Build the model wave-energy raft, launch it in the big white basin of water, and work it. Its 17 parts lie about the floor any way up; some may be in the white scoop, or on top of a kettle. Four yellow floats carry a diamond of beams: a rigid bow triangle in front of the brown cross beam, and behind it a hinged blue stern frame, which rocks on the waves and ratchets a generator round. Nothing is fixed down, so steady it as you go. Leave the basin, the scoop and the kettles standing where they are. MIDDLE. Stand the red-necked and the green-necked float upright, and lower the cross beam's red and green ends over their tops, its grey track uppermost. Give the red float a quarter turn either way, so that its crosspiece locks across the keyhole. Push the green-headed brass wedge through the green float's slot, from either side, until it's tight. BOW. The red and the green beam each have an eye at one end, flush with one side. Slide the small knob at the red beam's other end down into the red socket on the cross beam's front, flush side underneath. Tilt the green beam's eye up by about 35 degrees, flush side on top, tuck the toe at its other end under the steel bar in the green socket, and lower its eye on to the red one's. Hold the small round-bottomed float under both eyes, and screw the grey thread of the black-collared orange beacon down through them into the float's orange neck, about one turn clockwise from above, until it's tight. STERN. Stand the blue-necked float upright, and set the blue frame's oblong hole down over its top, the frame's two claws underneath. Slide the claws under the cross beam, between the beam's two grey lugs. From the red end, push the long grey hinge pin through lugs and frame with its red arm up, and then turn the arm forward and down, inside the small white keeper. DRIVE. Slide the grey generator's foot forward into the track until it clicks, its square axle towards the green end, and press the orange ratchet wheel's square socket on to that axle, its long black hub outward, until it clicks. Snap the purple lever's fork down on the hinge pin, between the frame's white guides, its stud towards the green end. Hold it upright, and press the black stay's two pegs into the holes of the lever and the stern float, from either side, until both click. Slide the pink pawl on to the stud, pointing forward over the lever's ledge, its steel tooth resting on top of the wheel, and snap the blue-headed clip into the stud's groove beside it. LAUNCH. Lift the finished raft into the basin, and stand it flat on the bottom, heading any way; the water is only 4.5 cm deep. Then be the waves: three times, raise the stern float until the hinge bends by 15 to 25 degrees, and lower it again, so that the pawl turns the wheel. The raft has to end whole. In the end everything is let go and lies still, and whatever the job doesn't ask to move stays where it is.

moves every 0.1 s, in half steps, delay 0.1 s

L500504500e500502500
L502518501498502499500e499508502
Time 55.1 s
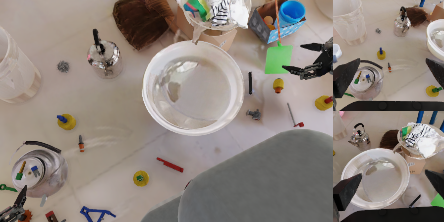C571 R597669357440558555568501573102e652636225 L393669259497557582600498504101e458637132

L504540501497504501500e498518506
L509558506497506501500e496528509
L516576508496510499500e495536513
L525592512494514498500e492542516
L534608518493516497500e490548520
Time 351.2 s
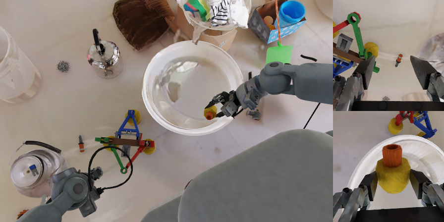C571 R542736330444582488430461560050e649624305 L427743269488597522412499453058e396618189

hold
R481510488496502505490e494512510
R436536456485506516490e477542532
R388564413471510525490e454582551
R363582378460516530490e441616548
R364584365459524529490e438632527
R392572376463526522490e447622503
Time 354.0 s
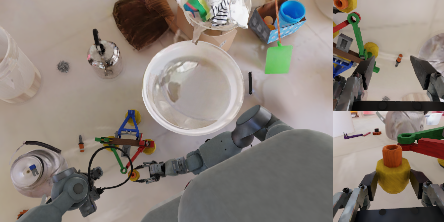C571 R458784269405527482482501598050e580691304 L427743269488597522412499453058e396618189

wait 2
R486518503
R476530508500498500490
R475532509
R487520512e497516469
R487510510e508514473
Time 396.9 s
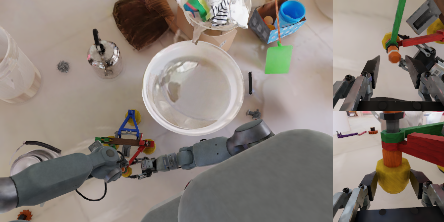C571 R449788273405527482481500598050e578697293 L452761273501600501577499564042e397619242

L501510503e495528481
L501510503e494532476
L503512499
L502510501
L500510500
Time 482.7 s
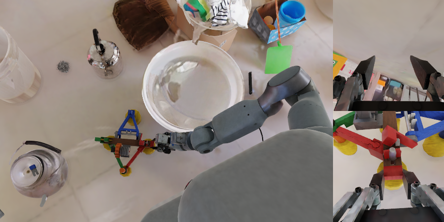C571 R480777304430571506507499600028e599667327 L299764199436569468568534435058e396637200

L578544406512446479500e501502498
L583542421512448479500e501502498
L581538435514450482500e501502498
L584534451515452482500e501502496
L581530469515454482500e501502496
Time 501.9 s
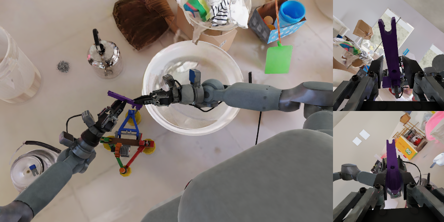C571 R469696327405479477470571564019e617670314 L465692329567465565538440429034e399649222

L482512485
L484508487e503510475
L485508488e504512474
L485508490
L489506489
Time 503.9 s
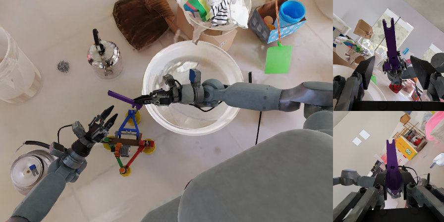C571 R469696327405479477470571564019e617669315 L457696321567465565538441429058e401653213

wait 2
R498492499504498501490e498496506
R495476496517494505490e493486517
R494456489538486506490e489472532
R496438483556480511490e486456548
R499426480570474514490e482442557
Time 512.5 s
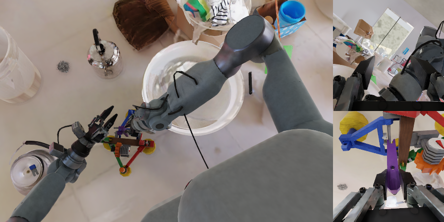C571 R452750314449586505493501400020e558632344 L456696321567465565538441429058e401653212

R506514502
R507514503
R510514502
R512514503
R512514503
R512514503
R512514503
R512514503
R512514503
R512514503
R512514503
R512514503
R512514503
R512514503
R512500503
R512486503
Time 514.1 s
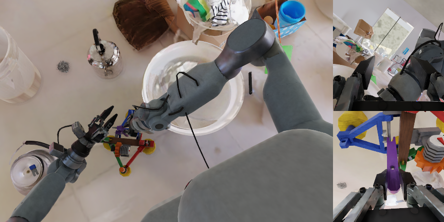C571 R452750314448585505492501400020e560634344 L456696321567465565538441429058e401653212

R510486502
R500490500
R498498493
R498500493
R498500493
R498500495
R498500495
R500500496
R499500497
hold
R499504497501500503500
R501510498
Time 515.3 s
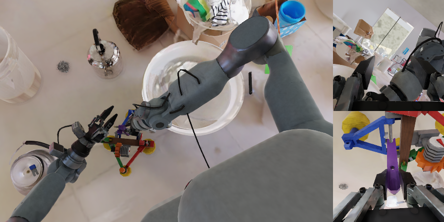C571 R453748314449586505492501400020e561633344 L456696321567465565538441429058e401653212

R503512499501500503500
R503512503503500503500
R502512505502500505500e516522498
R502512505e519524497
R505514504501500503500
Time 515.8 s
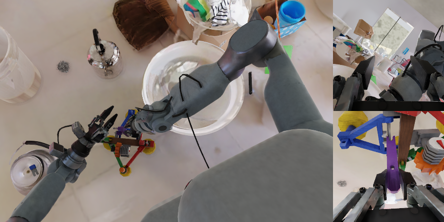C571 R452750313446584505493502400020e562636344 L456696321567465565538441429058e401653212

R509514506
R513512505
R509506504
R507506503
R507506503
R507506503
R507506503
R506506502
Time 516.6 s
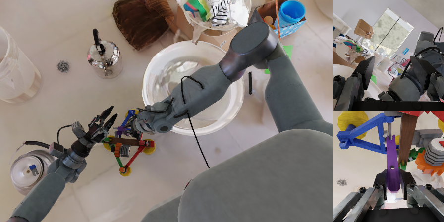C571 R453751314445583506493503400020e563638344 L456696321567465565538441429058e401653212

R504504501
hold
hold
R502508501
R500512500
R500514500
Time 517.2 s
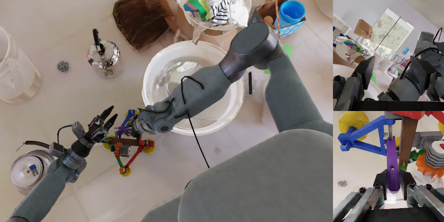C571 R453752314445583506493503400020e563638344 L456696321567465565538441429058e401653212

R502518501
R504520500
R506522500e505522493
R506524500e507524494
R500500500500500500500
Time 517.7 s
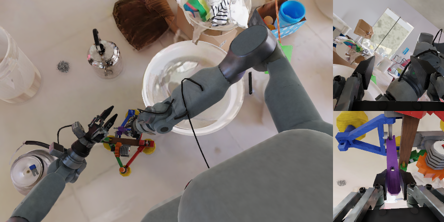C571 R452753314444583506494503400020e564640343 L456696321567465565538441429058e401653212

R500500500
R500488500
R500488500
R496490500
R492492499
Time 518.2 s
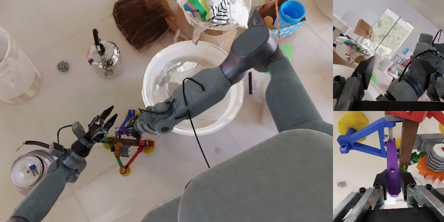C571 R453753314445583506494503400020e564641343 L456696321567465565538441429058e401653212

R492492499
R493492502500500500490
R493492502499502497490
R491496501500502496490
R491500501500500494490
R491500501
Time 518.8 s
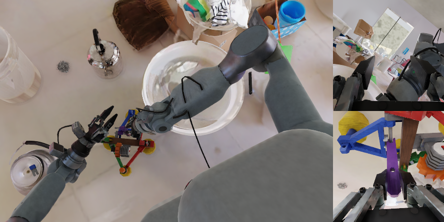C571 R453753314448585506493503400020e564641343 L456696321567465565538441429058e401653212

R493500502500500496490e495510496
R497502501499500502490e512516496
R502502501499502508490
R506504500499502513490
R509504499499500513490
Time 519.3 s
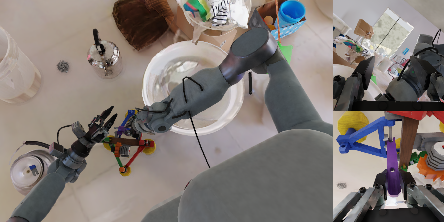C571 R453754314445583506493503400020e565643343 L456696321567465565538441429058e401653212

R504504500500500504490
R500502500
R494502500500502494490
R493502502498502493490
R495500502
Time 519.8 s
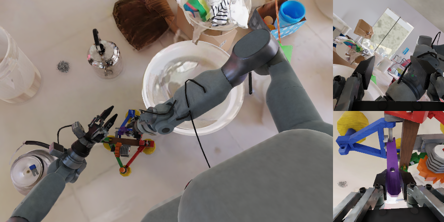C571 R453755314444583507493503400020e566644342 L456696321567465565538441429058e401653212

hold
hold
hold
R496500500500500496490
R493500502498500493490
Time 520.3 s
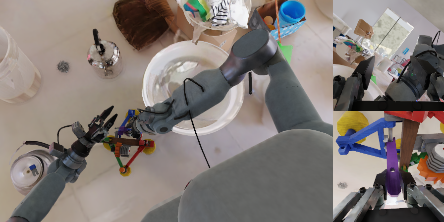C571 R453755314446584506493503400020e564643342 L456696321567465565538441429058e401653212

R490502503499500491490
R490502503498500493490
R497502501499500502490
R504502500501502509490
R511504500500502511490
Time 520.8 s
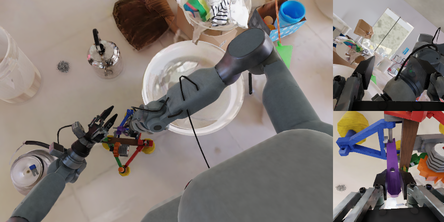C571 R451755315448585506493502400020e562643342 L456696321567465565538441429058e401653212

R511502498499500513490e537520497
R511500498501500513490e540520496
R510500497501502513490
R501500498499500502490
R494500500497500490490
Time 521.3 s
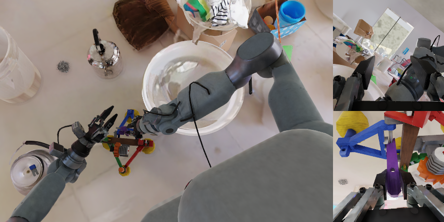C571 R453755315440580507492502400020e569646342 L456696321567465565538441429058e401653212

R492498499499500491490
R491498501501500492490
R491498501500500489490
R491496501499500491490
R497498501499500502490
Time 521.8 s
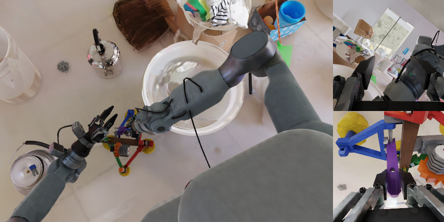C571 R452755315448585506492502400020e565645342 L456696321567465565538441429058e401653212

R503498499500500511490
R504498500501500509490
R503498497
hold
hold
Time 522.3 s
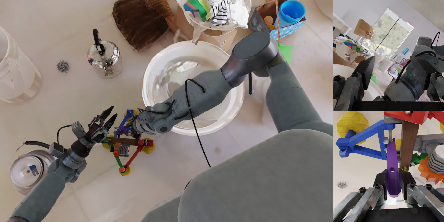C571 R452755315445583506493502400020e566645342 L456696321567465565538441429058e401653212

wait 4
R497500490514500497490
R492498482531498493490
R492498477521496495490
R493500480518496498490
R494502487522498498490
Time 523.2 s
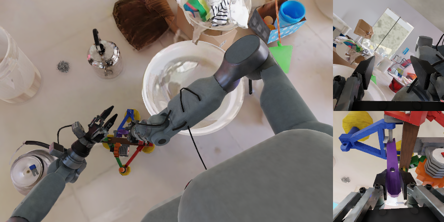C571 R452755313447582520493519402020e560648340 L456696321567465565538441429058e401653212

R494500478523498496490e472534478
R494500487511498498490e489528485
R494500489509500499490
R495500491511500500490
R494502487513500501490
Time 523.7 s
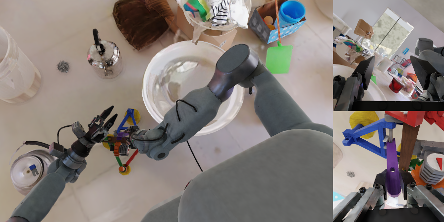C571 R451755310449580531495533406020e555653336 L456696321567465565538441429058e401653212

R495502490515500500490
R496502488515498500490
R495502491511498500490
R495502496e499516491
R496500499e504512495
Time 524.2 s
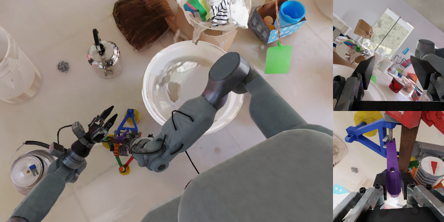C571 R451756308449577538495542409020e551657334 L456696321567465565538441429058e401653212

R496498499
R496498499
R496498499
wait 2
R496494499
R496490500
R497492501500500500514
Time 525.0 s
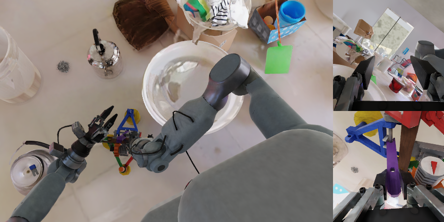C571 R451756308449577538495542409020e552658333 L456696321567465565538441429058e401653212

R497494501500500500511
R499498502500500500508
hold
hold
hold
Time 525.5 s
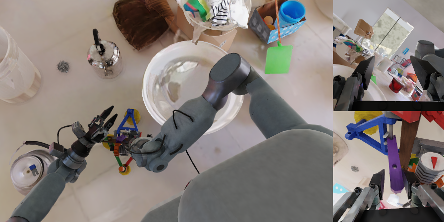C571 R450755308449577538495542409029e552658333 L456696321567465565538441429058e401653212

hold
R520476486500500500508
R536450473500500500508
R530452473500498500528
R518466481500498500524
R510484495500500500517
R504494500500502500505
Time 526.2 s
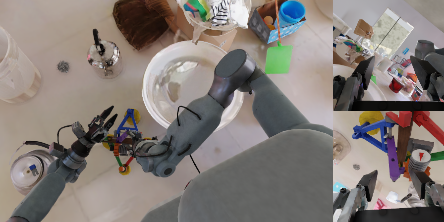C571 R456747304449577538496542409056e555656335 L456696321567465565538441429058e401653212

hold
hold
hold
hold
R520470486
R541438471
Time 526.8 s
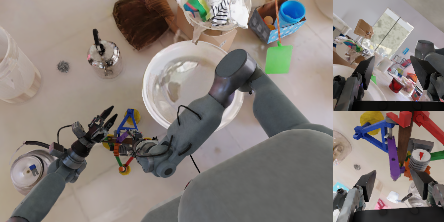C571 R458744303450577539494543410059e556656335 L456696321567465565538441429058e401653212

R525452473
R505482487e497484507
Re493486506
hold
hold
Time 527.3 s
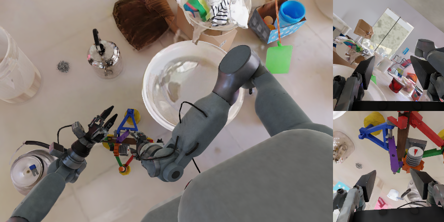C571 R461738300449577539495542409059e557653337 L456696321567465565538441429058e401653212

hold
R509506506499500497500e502490505
R533518526498500489500e507468516
R567534559498502478500e514440529
R601540593500508468500e522412537
R632534618498516461500e530390540
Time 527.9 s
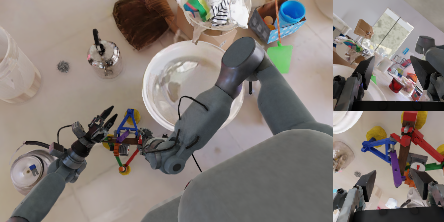C571 R474745308462585537499539408059e560642341 L456696321567465565538441429058e401653212

R653518635494524459500e539370537
R669496644492534460500e549356528
R675472639490544466500e554350515
R664450624489550474500e559354502
R647436601488556482500e565362489
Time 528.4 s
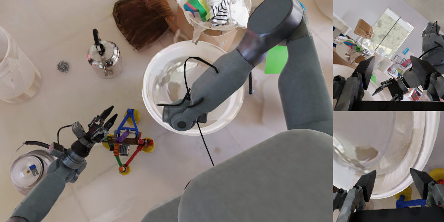C571 R517745338503595530480530407059e571611346 L456696321567465565538441429058e401653212

R622430578488556491500e564378478
R592430555488552497500e560396472
R566438539490546503500e554416472
R542450529493534506500e542438476
R523470518496520505500e526464482
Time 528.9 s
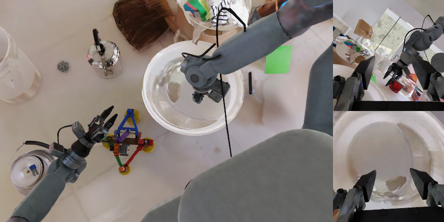C571 R538730348515598514444520420059e584587342 L456696321567465565538441429058e401653212

R509486510499510502500e511486494
R503496503
hold
hold
hold
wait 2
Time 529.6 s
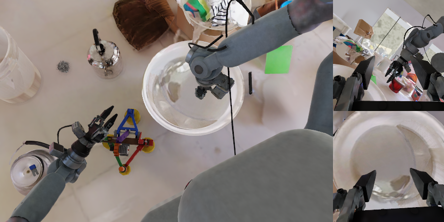C571 R539728350515598513440519422059e587584340 L456696321567465565538441429058e401653212

R513508510498506499500e506504500
R546528531493526502500e522512500
R593554560487552506500e543522500
R641572590486572508500e561532498
R684578611490582509500e571540495
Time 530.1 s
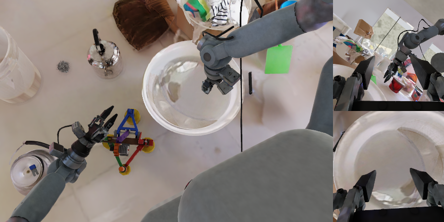C571 R554737359512599500418510444059e595587340 L456696321567465565538441429058e401653212

R721572616496584509500e576542491
R740556611505578509500e574540486
R734536594510566506500e567534483
R700520572512550503500e551528485
R633508545509530499500e530518490
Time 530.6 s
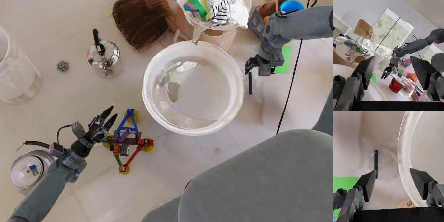C571 R602749382501600497400501499059e610595337 L456696321567465565538441429058e401653212

R555502517504512500500e510508495
R509500504
hold
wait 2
R500508500e494508504
R506530507e481526516
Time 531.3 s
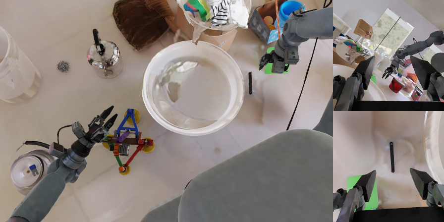C571 R614750386501600500400501508059e612598337 L456696321567465565538441429058e401653212

R515560512499502497500e464554527
R516588513e453582533
R510608508e448600529
R503618499e451610522
R497614490499496497500e457606511
